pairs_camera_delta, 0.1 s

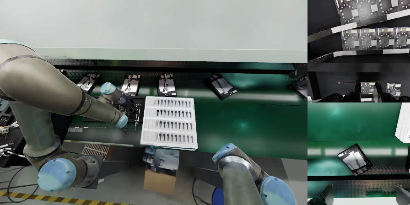R 508 -90 403, 7 -2 100, -100 -6 7, 88. L -149 53 930, 38 42 82, 5 -90 44, 21. Camera 886, -4 -44 -90

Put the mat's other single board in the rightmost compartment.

L: position x=-2 y=-3 z=-8 rotation rx=+0.0 ry=-0.8 rz=+0.4 grip=+15
